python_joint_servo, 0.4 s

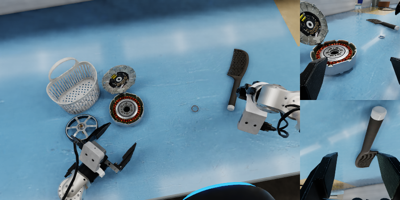R joints -48 -70 36 4 -50 -35 63, 330 -248 69, 40 -15 -90, 45 89 5, 51. L joints -1 21 1 1 -19 -8 -46, 276 107 62, 68 -73 -8, -73 -68 -1, 82. Camera 68 64 734, 40 -6 -91, -16 -99 0
right.servo_j([-0.846, -1.215, 0.626, 0.071, -0.880, -0.609, 1.103])
right.gripper.move(0.051)
left.servo_j([-0.015, 0.367, 0.012, 0.022, -0.324, -0.142, -0.811])
left.gripper.move(0.082)

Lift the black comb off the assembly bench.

right.servo_j([-0.959, -0.908, 0.766, 0.446, -1.194, -0.495, 0.906])
right.gripper.move(0.050)
